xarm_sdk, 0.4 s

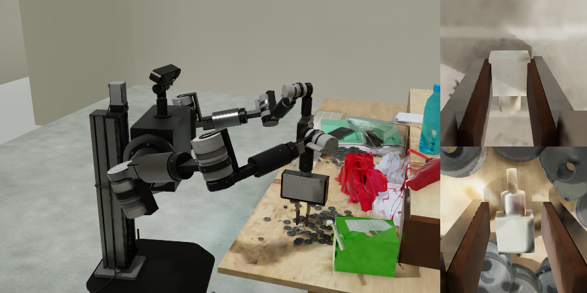R 628 -405 21, 0 0 -100, 97 -25 0, 23. L 640 204 20, 0 0 -100, -21 -98 0, 15. Base. Head -18 22. Camera 567 -1862 802, -13 93 -34, 99 14 0
right.set_servo_cartesian([627.9, -404.6, 20.6, -180.0, 0.2, 75.4])
right.set_gripper_position(262)
left.set_servo_cartesian([639.8, 203.6, 19.7, 180.0, 0.2, -11.9])
left.set_gripper_position(169)
base.move(0.0, 0.0, 0.0)
head.move(-17.9, 21.9)

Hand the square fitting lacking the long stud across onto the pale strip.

right.set_servo_cartesian([628.0, -404.7, 20.3, -179.9, 0.2, 75.3])
right.set_gripper_position(125)
left.set_servo_cartesian([639.5, 203.7, 19.1, 179.9, 0.3, -11.9])
left.set_gripper_position(321)
head.move(-17.8, 22.0)
